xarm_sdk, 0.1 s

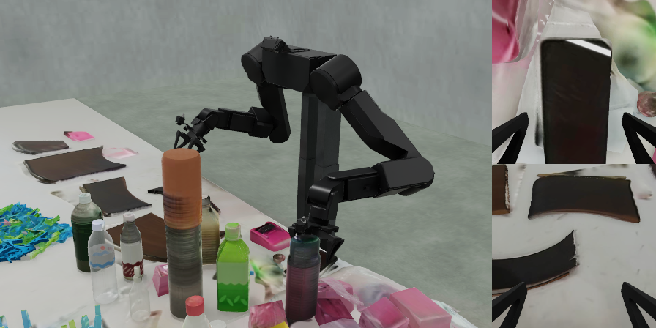R 381 -350 139, 71 0 -70, -1 -100 0, 99. L 352 409 53, 27 10 -96, 36 -93 0, 99. Base. Camera 1203 1429 800, -50 -80 -34, -85 53 0
right.set_servo_cartesian([381.2, -350.1, 138.8, -179.9, -45.4, -0.4])
right.set_gripper_position(842)
left.set_servo_cartesian([352.5, 409.4, 53.2, 179.8, -16.5, 20.9])
left.set_gripper_position(840)
base.move(0.0, 0.0, 0.0)

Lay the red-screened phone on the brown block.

right.set_servo_cartesian([381.3, -350.1, 138.8, -179.9, -45.4, -0.4])
left.set_servo_cartesian([352.7, 410.7, 51.6, 180.0, -16.6, 21.0])
